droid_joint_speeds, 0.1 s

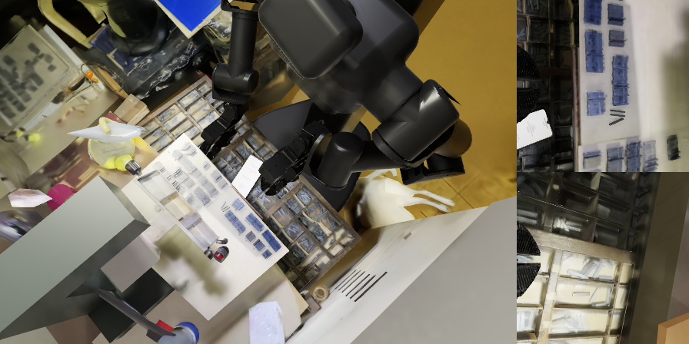R joints 19 -25 36 -90 -26 11 -30, 272 -173 -212, 66 1 -75, 14 -98 11, 7. L joints 29 20 -28 -147 58 57 74, 219 85 34, 53 0 -85, 0 -100 -1, 7. Camera 385 219 1176, -15 -16 -98, -74 67 1

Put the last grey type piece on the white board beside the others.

[0.02, -0.12, 0.02, -0.06, 0.01, 0.03, 0.12, 0.94, 0.00, 0.00, 0.00, 0.00, 0.00, 0.00, 0.00, 0.94]
